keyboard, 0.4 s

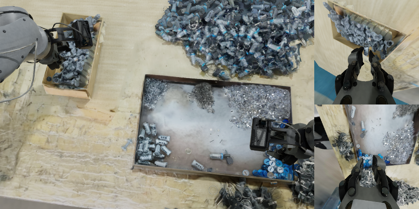R 284 757 173, -33 94 7, 21 0 98, 26. L -270 767 438, 9 93 35, 22 32 -92, 13. Camera 890, 0 94 35, 100 0 0

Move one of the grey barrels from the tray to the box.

R> z2 L> a23 f20 w13 x13
